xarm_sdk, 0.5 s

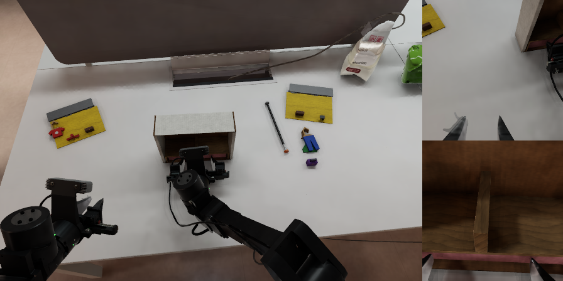R 524 21 24, 91 0 -42, 0 -100 0, 80. L 363 247 171, 77 -17 -62, -21 -98 0, 25. Camera 164 0 748, 51 -3 -86, -6 -100 0
right.set_servo_cartesian([523.8, 20.6, 24.0, -179.5, -64.8, -0.5])
right.set_gripper_position(778)
left.set_servo_cartesian([362.6, 246.6, 170.7, 179.9, -51.9, -12.1])
left.set_gripper_position(242)

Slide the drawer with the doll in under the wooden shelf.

right.set_servo_cartesian([477.7, 0.5, 33.2, -180.0, -64.7, 0.5])
right.set_gripper_position(779)
left.set_servo_cartesian([362.6, 246.7, 170.6, 179.9, -51.9, -12.0])
left.set_gripper_position(248)
